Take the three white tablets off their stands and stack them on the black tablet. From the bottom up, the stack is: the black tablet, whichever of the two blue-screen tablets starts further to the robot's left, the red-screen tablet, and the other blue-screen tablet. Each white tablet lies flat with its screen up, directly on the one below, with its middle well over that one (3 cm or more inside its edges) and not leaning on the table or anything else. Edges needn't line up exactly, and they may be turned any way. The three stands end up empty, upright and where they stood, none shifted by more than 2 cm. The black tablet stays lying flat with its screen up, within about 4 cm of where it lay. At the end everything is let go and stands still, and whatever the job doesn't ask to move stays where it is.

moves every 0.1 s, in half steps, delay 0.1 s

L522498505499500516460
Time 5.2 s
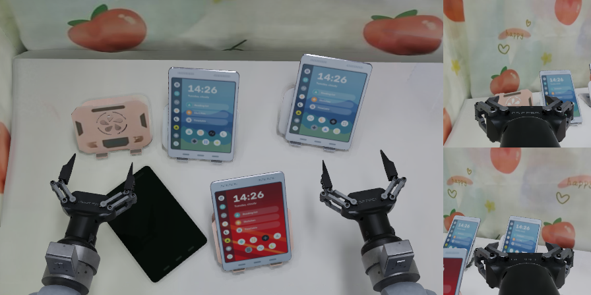C573 R559769334485527595599498516103e586746173 L449770334515528595599502484102e420743174

L545496509498498532460
L567488520502506534461
L570490527502510532480e478534562
L566494534502512532493
L567496536502516532500
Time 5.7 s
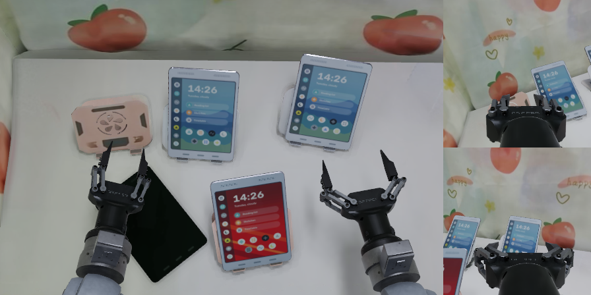C573 R559769334485527595599498516103e586746173 L463768339510531595593532480054e417749185

L563498538502518532500
L561496540502520530500
L559496542500522530500
L557496544500522530500e488522591
L555494546500524528500e532532566
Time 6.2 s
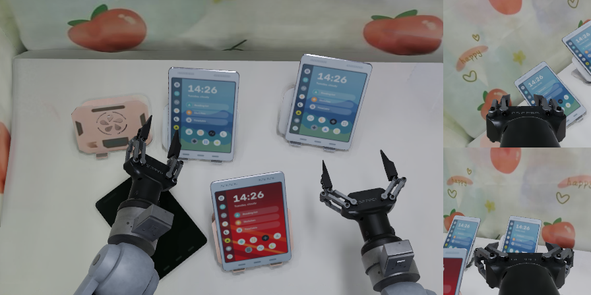C573 R559769334485527595599498516103e586746173 L478767350517533593575557466054e413757207

L555496546498526526500
L547494549496526526500
L546492551496526526500e522516587
L545492547494528524500e509506600
L545492547492530525500
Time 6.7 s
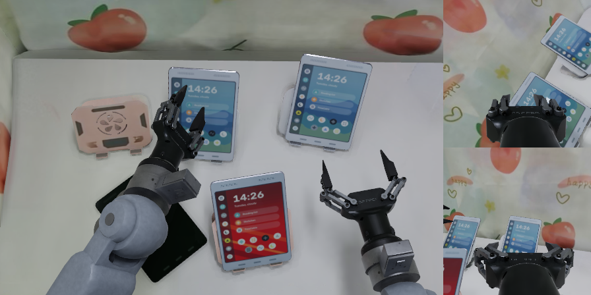C573 R559769334485527595599498516103e586746173 L492765361532543585548570447054e418761229

L535492548490528525500
L531494546487528523500e503480612
L525496542483526521500e519480603
L523494539481526519500
L515494537479524521500
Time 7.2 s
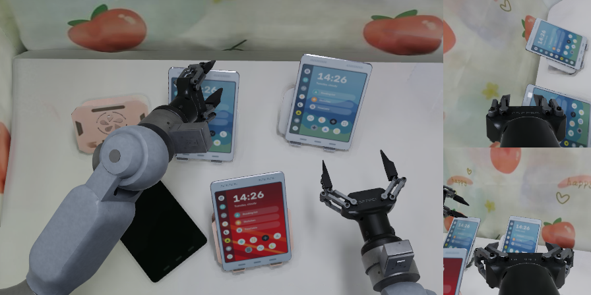C573 R559769334485527595599498516103e586746173 L501763371542561568517568429054e419754257

L508498534475522522500e523454607
L502500528471518520500e529450600
L500502524469516518500
L491504519469512520500
L489506511467508520500
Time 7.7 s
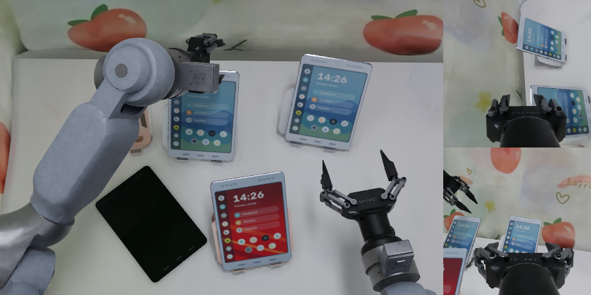C573 R559769334485527595599498516103e586746173 L502763376538582542492548413054e421738284

L486508505465506520500e474376590
L474510504465502522500e464350587
L458514507468496526500
L462514503468494526500
L468514498471494522500
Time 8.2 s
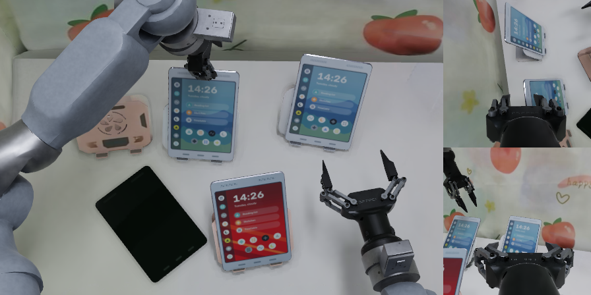C573 R559769334485527595599498516103e586746173 L499764374523597512483516403054e420709303

L468512500479492519500
L474514498481492515500
L484508499489496511500
L484508503489496513500
L488510497483494513500e547436519
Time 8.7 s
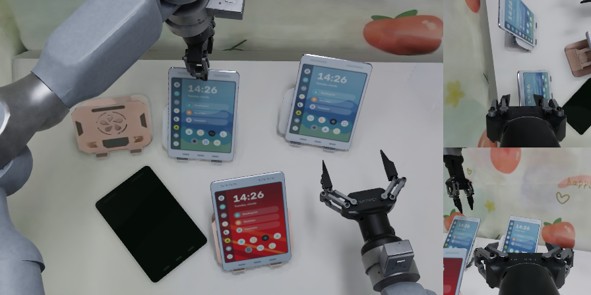C573 R559769334485527595599498516103e586746173 L494767373511599497487498401054e427690310

L488510501483492515500
L482508507491492513500
L484504507497496508500
L492500503
hold
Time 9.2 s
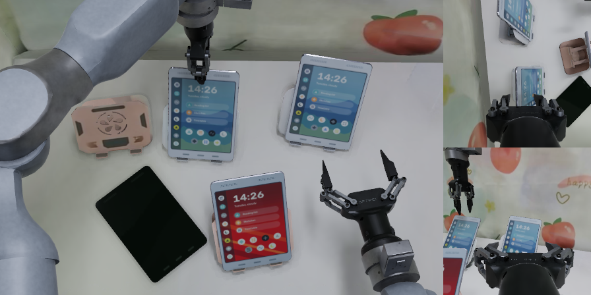C573 R559769334485527595599498516103e586746173 L493768372503599489491489401054e436681313

hold
hold
L502524498
L500546494
L499554492
L497544492e500500500
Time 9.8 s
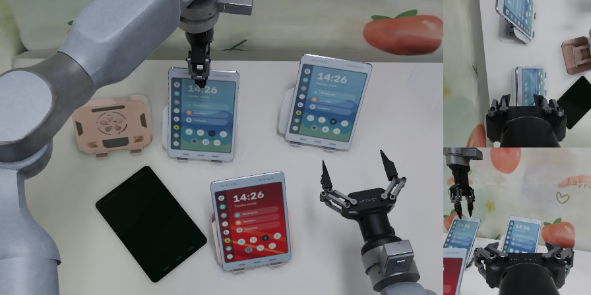C573 R559769334485527595599498516103e586746173 L493775371503599488491488401054e436683313

L498530496e502486500
L494520500
L499506492
L499496482
L498480470494498500500e488462497
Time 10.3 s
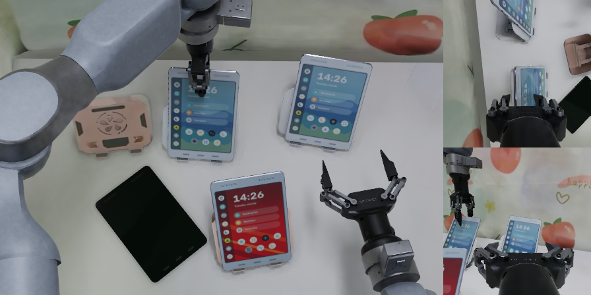C573 R559769334485527595599498516103e586746173 L492779369503599488491488401054e436681313

L500468464490498501500e498450498
L494466464488500503500
L495468456484502501500
L495468452484500501500
L495466452484500501500e506456496
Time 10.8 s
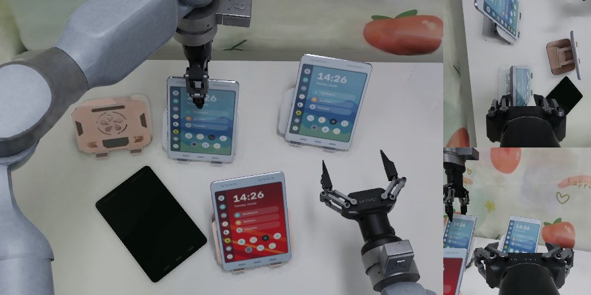C573 R559769334485527595599498516103e586746173 L492771359503597476492476403054e435674312

L496480472490500501500e508462497
L494496496
hold
hold
hold
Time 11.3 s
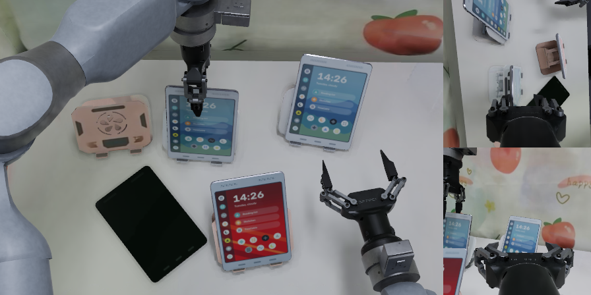C573 R559769334485527595599498516103e586746173 L491768356503596472492472404054e436669312

L500500500500500500460
L500498500500500500460
L500496500500500500460
L500496502500500500475e516470499
L500496502500500500488e516470499
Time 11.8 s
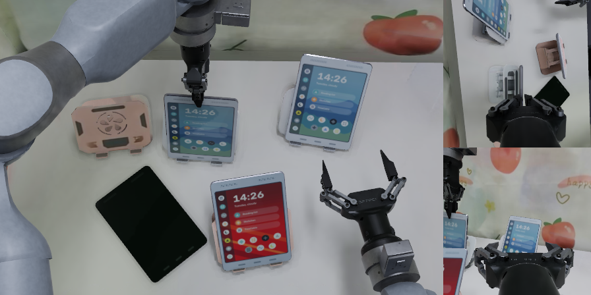C573 R559769334485527595599498516103e586746173 L492768355503596471492472404007e436668312

L494496504502500504493
L496480502502498500493
L498466500502498500493
L479464489502486496493
L460472479504476494493e432448472
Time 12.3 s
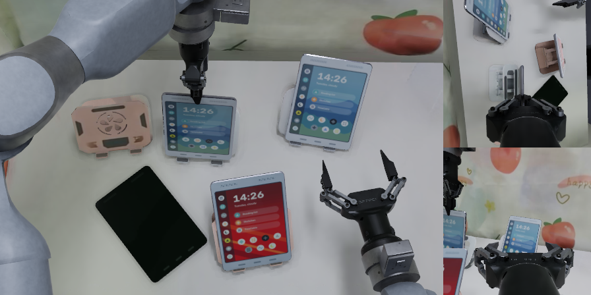C573 R559769334485527595599498516103e586746173 L490763354504596473496473404007e433662310

L442484472502474496493e426448467
L440492468498476500493
L443498462494476500493
L443498462494476500493
L445496458490476505493
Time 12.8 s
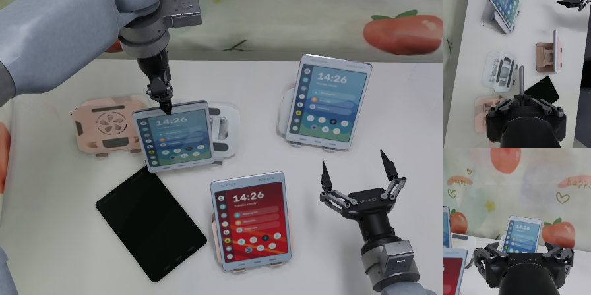C573 R559769334485527595599498516103e586746173 L476761347513596474518472406007e420653303

L445500454484476505493e509442479
L451506451478476507493
L456508449476476508493
L472508446472476504493e532484504
L478508447470478504493e535494510
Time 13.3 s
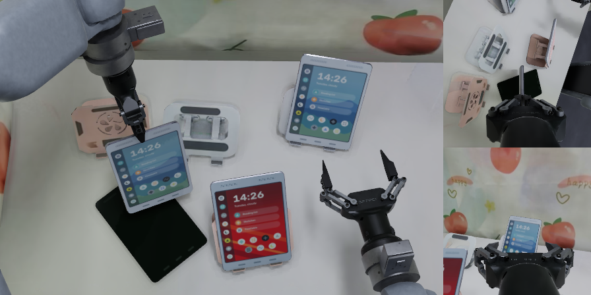C573 R559769334485527595599498516103e586746173 L466763333516589458538455419007e420646301

L482516447470482500493
L486520447470482494493
L486526447473480488493
L485530453479482485493e490524507
L490518473489488491493e515502507
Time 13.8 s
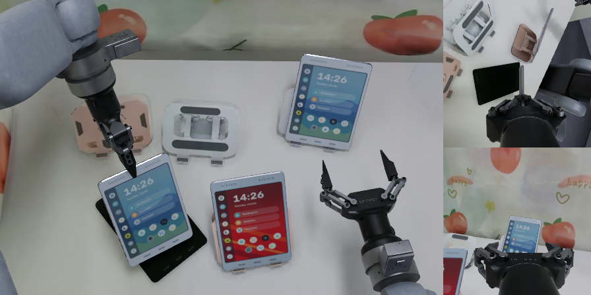C573 R559769334485527595599498516103e586746173 L463769319530574440544434440007e420651303

L485518481495492492493
L487520485499490488493
L481526481499488488493
L489516485499492492493e504500502
L495512492500494494493e518494507
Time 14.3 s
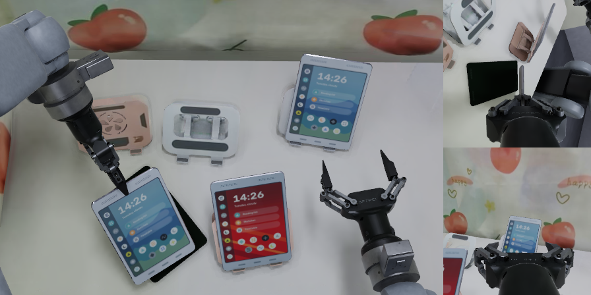C573 R559769334485527595599498516103e586746173 L459774314541570441542429444007e417654303

L492514497502496496493
L492514499502494496493
L494512498502494496493
L498510500502494496493e504498502
L498510500502494494493e504498502
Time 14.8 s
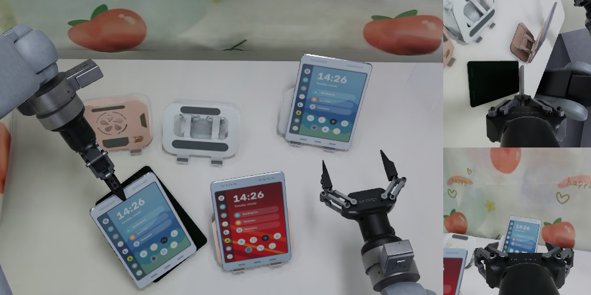C573 R559769334485527595599498516103e586746173 L458778313545569444541428444007e417655303

L494510498
L496504500
L498500504
L498500504
L498500504
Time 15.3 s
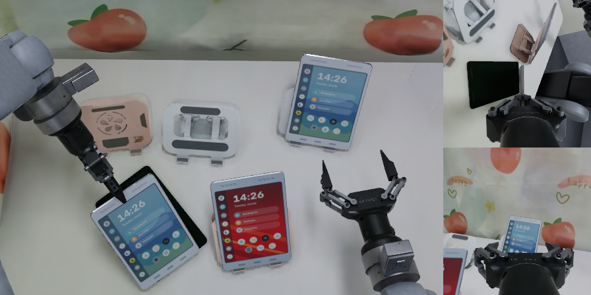C573 R559769334485527595599498516103e586746173 L458779313546569444541427445007e417655303

hold
hold
hold
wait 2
L491520513502500502508
L482538525
